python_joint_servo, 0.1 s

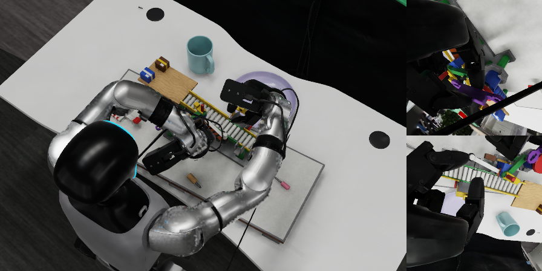R joints -77 -35 62 51 19 -7 42, 364 -47 232, -51 40 -76, 72 69 -12, 24, tips -9 68 131, -8 101 128, -48 45 62. L joints -90 16 -99 11 33 -25 -70, 293 81 194, 50 87 -1, -6 5 100, 14, tips 6 -79 129, 8 -96 128, -40 -46 63. Camera -286 -384 1383, 42 27 -86, 55 -84 0
right.servo_j([-1.347, -0.617, 1.090, 0.896, 0.332, -0.119, 0.727])
right.gripper.move(0.024)
right.move_thumb(-0.009, 0.068, 0.131)
right.move_index(-0.008, 0.101, 0.128)
right.move_middle(-0.048, 0.045, 0.062)
left.servo_j([-1.565, 0.281, -1.721, 0.195, 0.582, -0.428, -1.218])
left.gripper.move(0.014)
left.move_thumb(0.006, -0.079, 0.129)
left.move_index(0.008, -0.096, 0.128)
left.move_middle(-0.040, -0.046, 0.063)

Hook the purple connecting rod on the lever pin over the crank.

right.servo_j([-1.366, -0.617, 1.083, 0.906, 0.333, -0.116, 0.730])
right.gripper.move(0.022)
right.move_index(-0.007, 0.101, 0.128)
left.servo_j([-1.558, 0.279, -1.731, 0.209, 0.590, -0.431, -1.213])
left.gripper.move(0.000)
left.move_thumb(0.006, -0.078, 0.129)
left.move_index(0.008, -0.097, 0.128)
